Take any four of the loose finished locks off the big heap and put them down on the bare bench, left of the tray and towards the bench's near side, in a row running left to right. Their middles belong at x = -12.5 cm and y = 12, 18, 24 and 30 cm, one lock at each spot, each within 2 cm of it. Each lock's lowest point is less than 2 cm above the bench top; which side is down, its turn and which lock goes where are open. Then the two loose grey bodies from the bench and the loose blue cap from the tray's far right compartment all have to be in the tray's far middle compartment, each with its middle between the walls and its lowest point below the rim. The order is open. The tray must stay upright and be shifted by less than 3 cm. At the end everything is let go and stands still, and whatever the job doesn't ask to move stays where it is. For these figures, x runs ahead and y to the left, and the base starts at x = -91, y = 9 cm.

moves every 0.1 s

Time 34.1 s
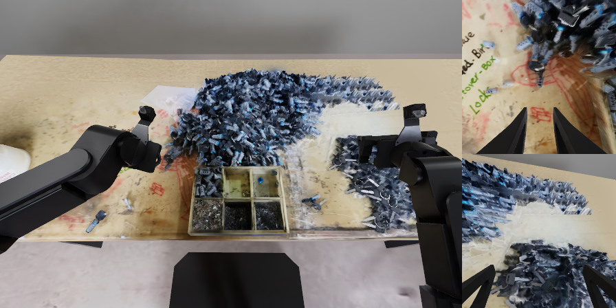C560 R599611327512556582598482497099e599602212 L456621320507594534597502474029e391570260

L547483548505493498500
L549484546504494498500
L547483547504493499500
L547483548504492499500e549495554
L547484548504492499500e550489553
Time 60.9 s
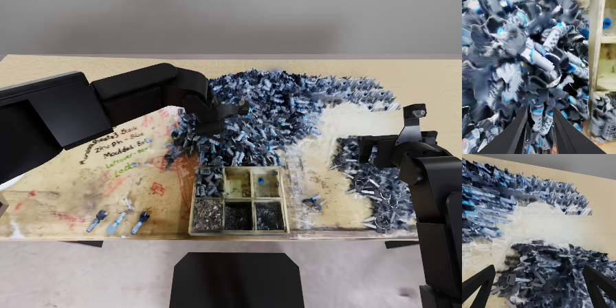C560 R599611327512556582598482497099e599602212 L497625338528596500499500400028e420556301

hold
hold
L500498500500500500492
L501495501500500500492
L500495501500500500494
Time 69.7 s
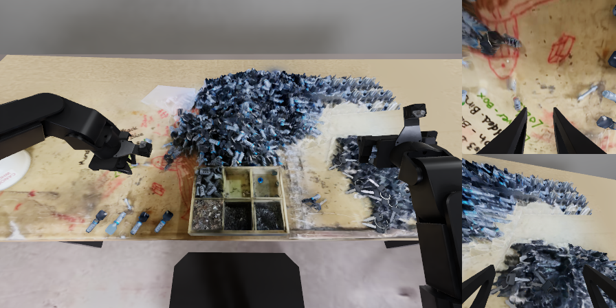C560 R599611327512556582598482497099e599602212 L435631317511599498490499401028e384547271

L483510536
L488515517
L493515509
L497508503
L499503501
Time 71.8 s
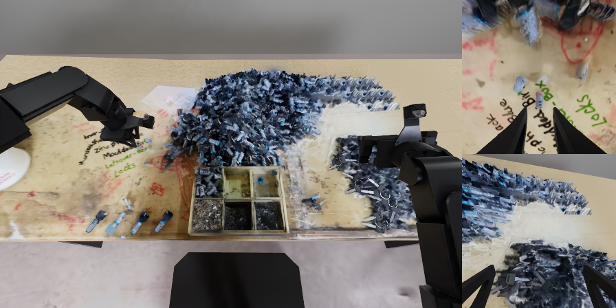C560 R599611327512556582598482497099e599602212 L430636340511599500493501400028e396550285

L499497502
L499497502
L499497502
L499497502
L499498501
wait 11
L499502501500501500500
L498505501500502500500
L497507501500502501500
L501504501
L503504501500502500500
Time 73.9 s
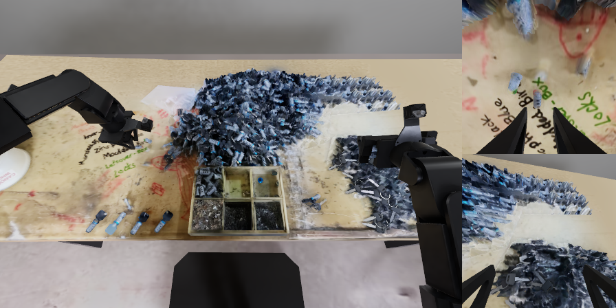C560 R599611327512556582598482497099e599602212 L428639340510599500491501400029e396550286

L503506502500503499500
L502508501
L503505502
L503505502
L502507501
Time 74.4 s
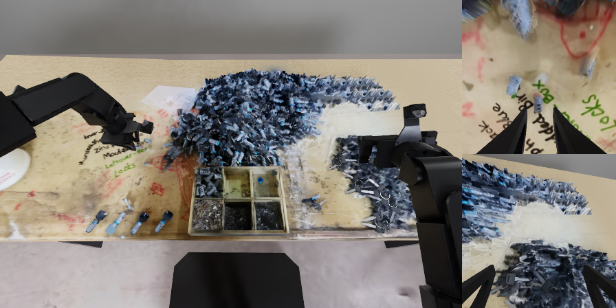C560 R599611327512556582598482497099e599602212 L428641340511599500489501401029e398551287

L503509500
L503507499
L504507499
L504507499
L504507499
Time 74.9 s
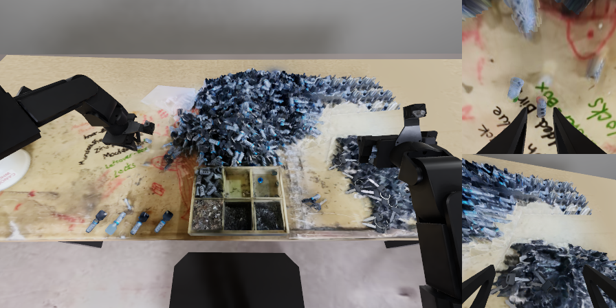C560 R599611327512556582598482497099e599602212 L428643341511599500489501401029e399551288

L504505498
L503504498
L503503498
L503503498
L503503498
L503502499
L502501499
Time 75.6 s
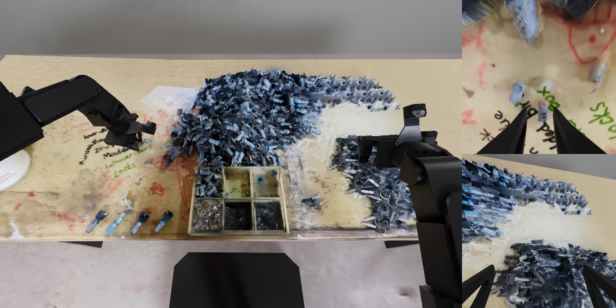C560 R599611327512556582598482497099e599602212 L430643341511599500489501401029e399552288

hold
hold
hold
L500501499500501500471
L500501499500501500471
L501500499499500500484
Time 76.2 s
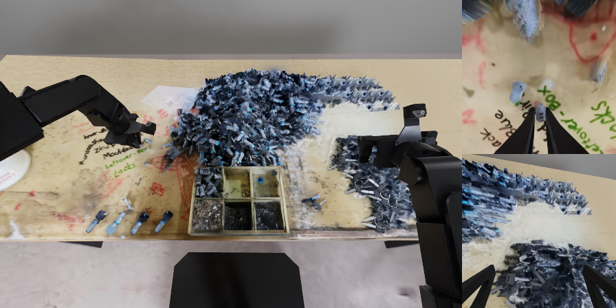C560 R599611327512556582598482497099e599602212 L429643341511599501488502401012e400552288

L501500498499500500489
L501501499500500500489
L501500499500500500489
hold
hold
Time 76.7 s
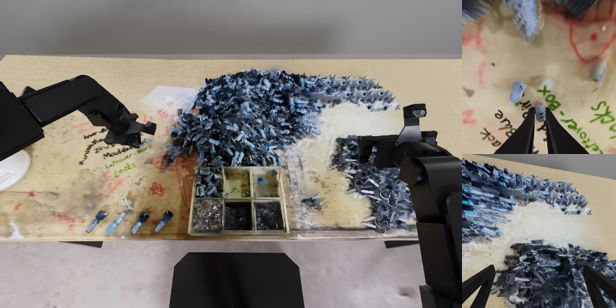C560 R599611327512556582598482497099e599602212 L429643341510599500488502401012e399552288

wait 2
L500488499
L500475499
L509463498
L511456499503498501490
L529466491504498502490
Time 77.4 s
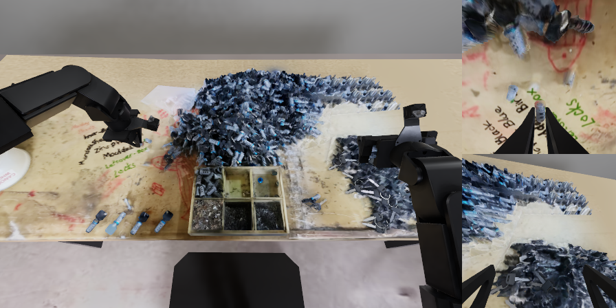C560 R599611327512556582598482497099e599602212 L434635337509600497490498401012e396550286

L547477484503499502490
L560487473
L562490471501502501490
L568491470501502500490
L571491469501503499490
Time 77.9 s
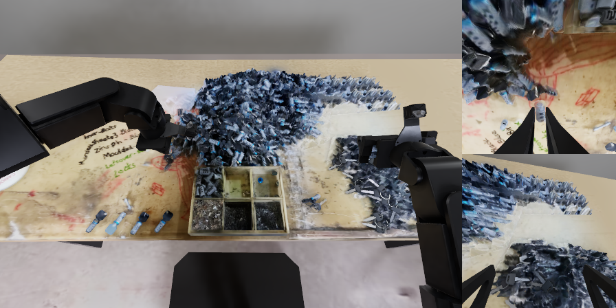C560 R599611327512556582598482497099e599602212 L462628326504600500497500400012e400556286

L569490469501502500490
L567490469501501500490
L568490469
L567490468500502499490e539510523
L563491471500501500490e543505526
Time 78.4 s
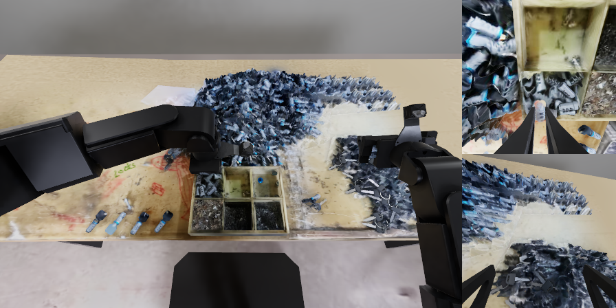C560 R599611327512556582598482497099e599602212 L493627309501600498500498400012e416567292

L557491475502502502490
L546499488503500500490
L536514490e534503514
L515532494e521498510
L500542502502501504490
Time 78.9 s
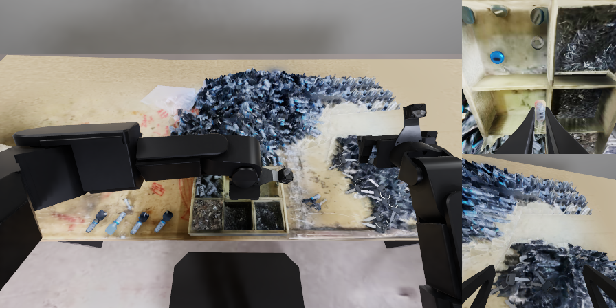C560 R599611327512556582598482497099e599602212 L512635299502600498498498400012e433571298

L495532512503499503490
L497523509
L498513504e505495505
L498505503e504492506
L497501504
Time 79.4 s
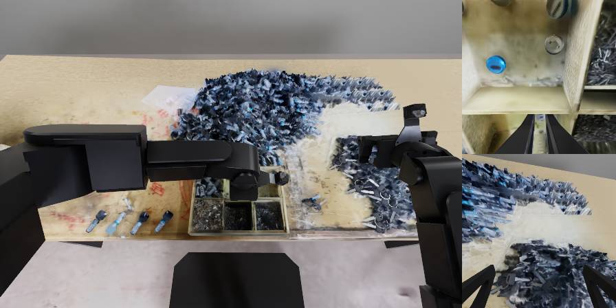C560 R599611327512556582598482497099e599602212 L512642301502600500499500400012e435571299

L496500505
L496500505
L496500506
L496500506
L496501504
L496501504501499501514
L496501504501499501509
L496501504501500501507
L498498506
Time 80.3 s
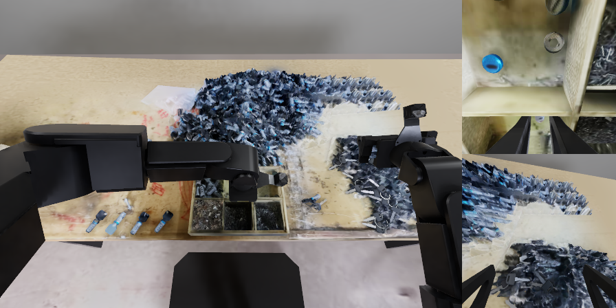C560 R599611327512556582598482497099e599602212 L511643301501600499499499400020e435571299

L498498504
L499498504
L500498503
L500498503
L500498503
L500498502
L500498502
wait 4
L500488500
L500477500
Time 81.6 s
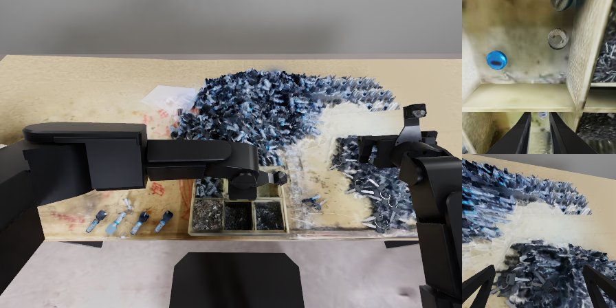C560 R599611327512556582598482497099e599602212 L511641302499600500499500400020e435569300

L502465500501500499500
L504460501503500499500e498472516
L514470504504500498500e511472520
L521482509507503500500
L533498506505502500508
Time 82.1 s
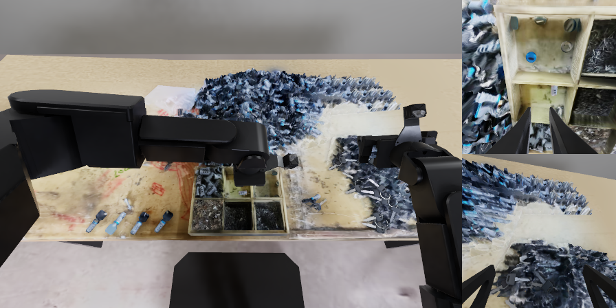C560 R599611327512556582598482497099e599602212 L516627306501600507501507400021e438560306

L539506507505502500508e543494512
L528512506503501500506e536492511
L514512507503501502500
L505508505
L501506500
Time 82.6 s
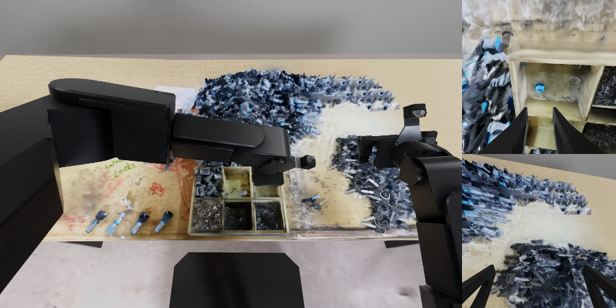C560 R599611327512556582598482497099e599602212 L525631309500599512501512401028e450559309

L504502496
L504501495
L504502495
L503502496
L501501498
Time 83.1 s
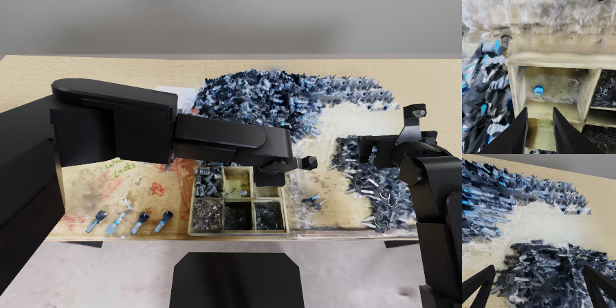C560 R599611327512556582598482497099e599602212 L526631309500599512500512401028e450559309

hold
hold
L499503500
L499506500
L499508498
L499509497e505494503
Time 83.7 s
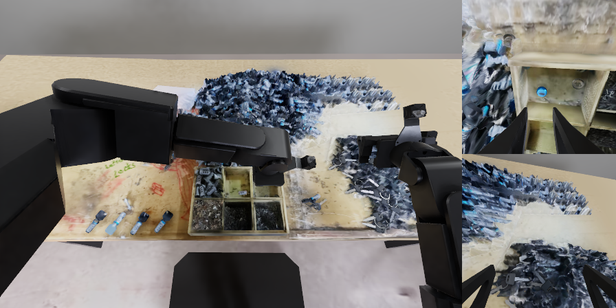C560 R599611327512556582598482497099e599602212 L526633310501599513500513401028e451559309

L499510495e506493503
L497508496
L499503504
L499504504
L500505502
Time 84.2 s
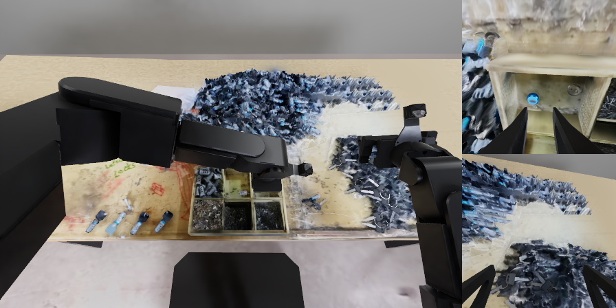C560 R599611327512556582598482497099e599602212 L525637308500599512500512401028e453559310

L500506501e505495502
L500507501e506495503
L499506501
L500504505
L500505504
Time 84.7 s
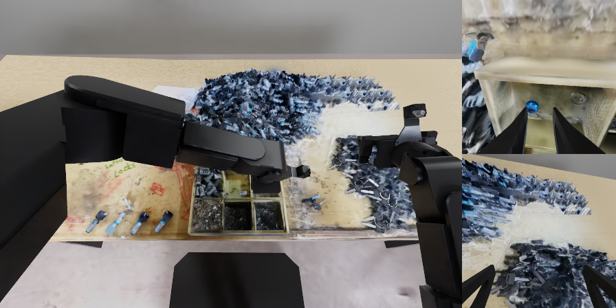C560 R599611327512556582598482497099e599602212 L525641308501599512500512401028e454559310

L500506501
L501506501
L501505504
L501503504
hold
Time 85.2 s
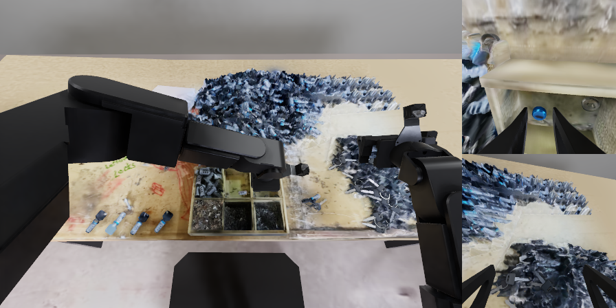C560 R599611327512556582598482497099e599602212 L525643311500599513500513401028e455559310

hold
hold
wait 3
L500500500500500500472
L500500500500500500472
L500500500500500500484
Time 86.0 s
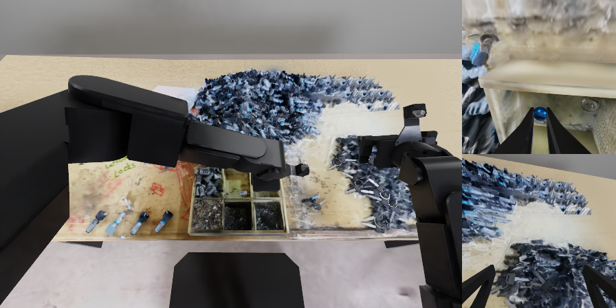C560 R599611327512556582598482497099e599602212 L525643311501599513500513401014e455559310

L500500500500500500487
L500500500500500500487
L500500500500500500487
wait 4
L500487498
L500475496
L499462494498501499490
L496453497
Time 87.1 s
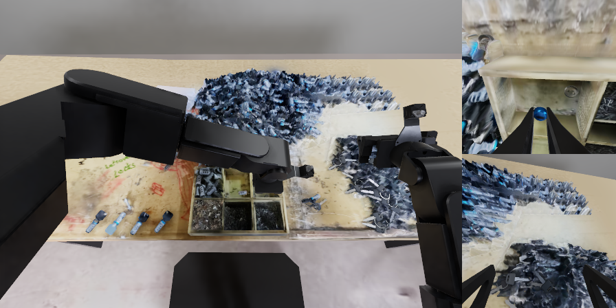C560 R599611327512556582598482497099e599602212 L525635307499599511498511401014e454556311

L479462505497499498490
L465476504494500498490
L459496506494499500490e463482500
L465507507495498500490e472487498
L479521506497499501490
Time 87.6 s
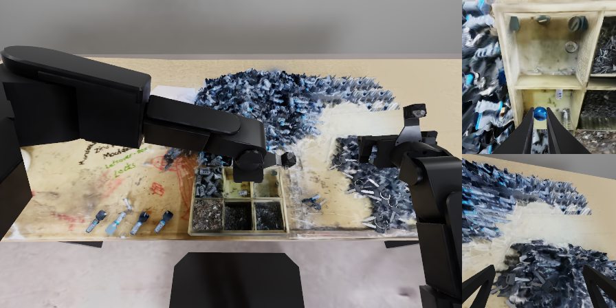C560 R599611327512556582598482497099e599602212 L513631309501600502498502400014e442549312

L489533503497498500490
L491533503
L493530497
L498515497
L501505499
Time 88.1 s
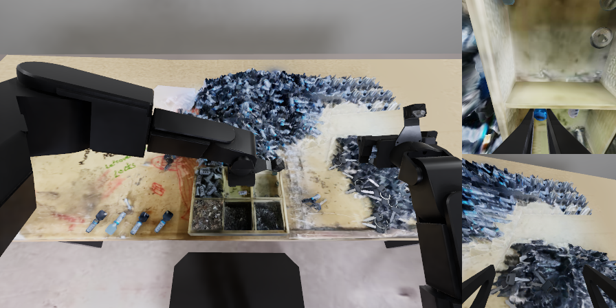C560 R599611327512556582598482497099e599602212 L510642310501600501500501400014e443553310

L502500498
L501500498
L501500498
L501500498
L501500498
L501499498
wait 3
L500500500500500500514
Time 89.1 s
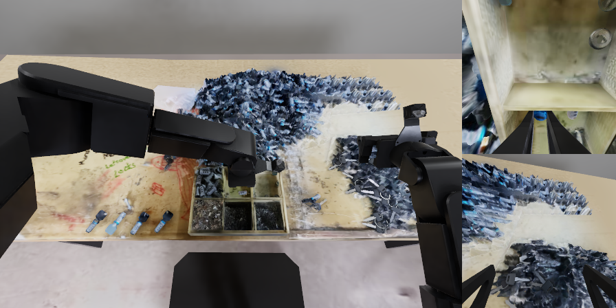C560 R599611327512556582598482497099e599602212 L510642310501600500500500400014e443554310

L500500500500500500509
L500500500500500500508
hold
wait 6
L500487500
L500474499
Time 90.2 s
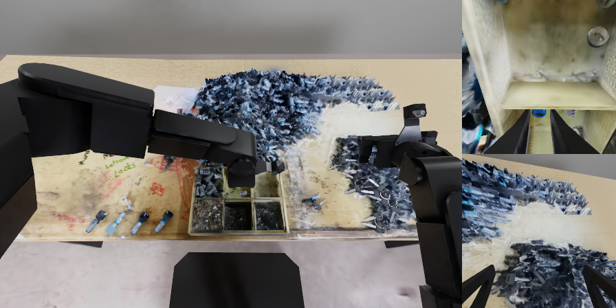C560 R599611327512556582598482497099e599602212 L510641308500600500499500400022e442553310

L495459504500502499500
L488449512501503498500
L467456527503505498500
L454469529502508498500
L440484534501507499509
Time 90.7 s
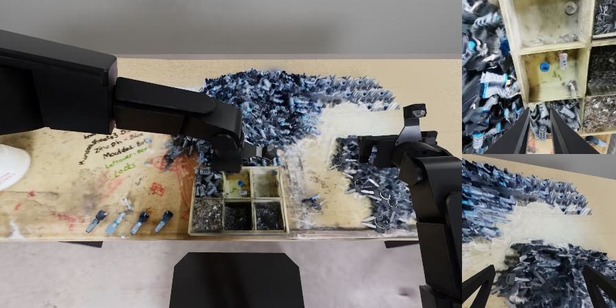C560 R599611327512556582598482497099e599602212 L503626312503600498488498401022e432542311

L435492537501508499509
L431498541502507501506e459481484
L430499543502506501500e463485483
L434498542501505498500
L433497541502505499500
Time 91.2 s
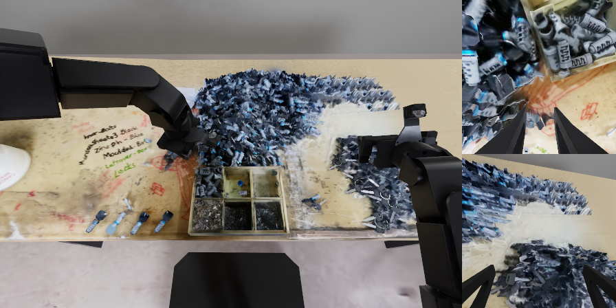C560 R599611327512556582598482497099e599602212 L472627326507600494463497407030e414533305

L433493544503505499500
L433493543502505499500
L437496540502504499500
L441498537502504499500
L453507528
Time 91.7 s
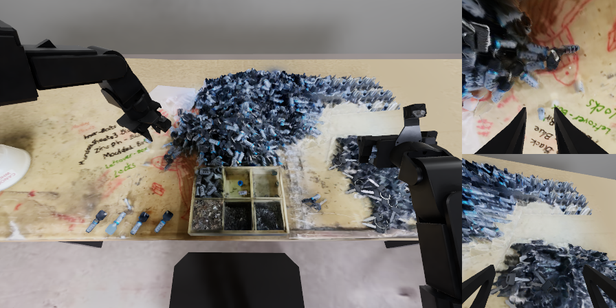C560 R599611327512556582598482497099e599602212 L445629342510599494448501414030e409530302

L463514521501498501500e503507501
L479519511e505513501
L495522503
L504513500
L503502502
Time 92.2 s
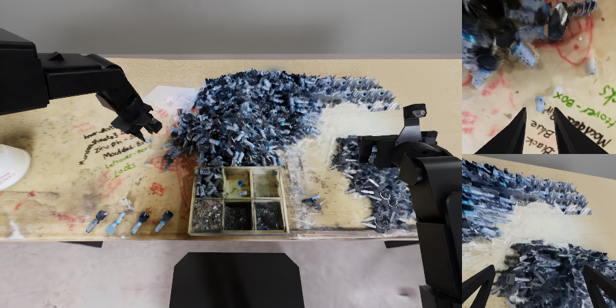C560 R599611327512556582598482497099e599602212 L438637346509599495449500414030e411534303

L498497504
L496497503
L496497503
L497497503
L497497503
L498497503
L499498502
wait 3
L499502500
L498505499
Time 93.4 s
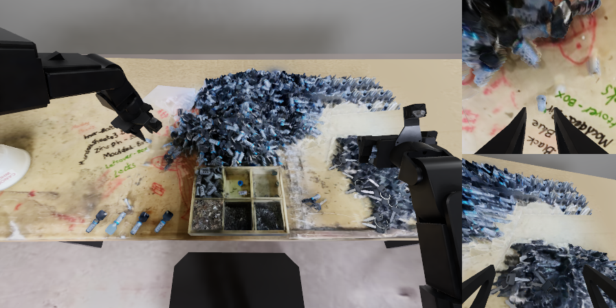C560 R599611327512556582598482497099e599602212 L438637346510599495449501414030e412534303

L496507500
L497506499
L496509496
L498511495
L498512495
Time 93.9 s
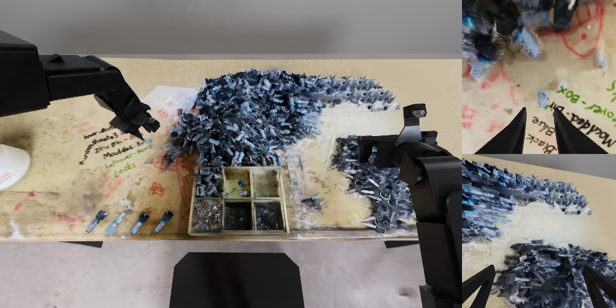C560 R599611327512556582598482497099e599602212 L435638348510599497450502413030e412535303

L501510496
L503510496
L504511496
L503512495
L503510495
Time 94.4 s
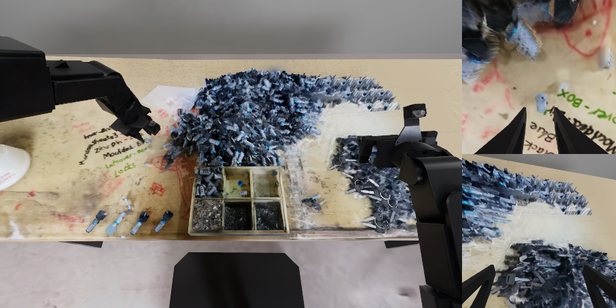C560 R599611327512556582598482497099e599602212 L435641347510599497450502413030e413537304

L504509497
L504508499
L505507498
L504506496
L502505495
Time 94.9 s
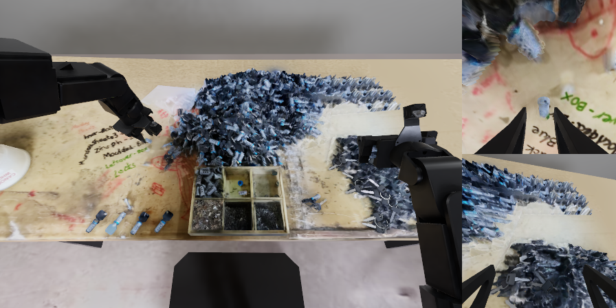C560 R599611327512556582598482497099e599602212 L436642348510599497450502413030e414538304

L502505496
L502505496
L503503497
L503501499
hold
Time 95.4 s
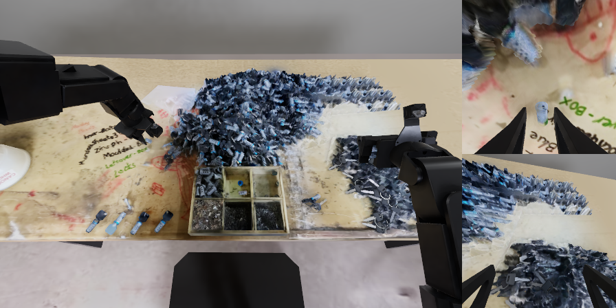C560 R599611327512556582598482497099e599602212 L436644347510599496450501414030e415539304

hold
hold
L500500499500500500469
L500500499500500500469
L501500499500500500482
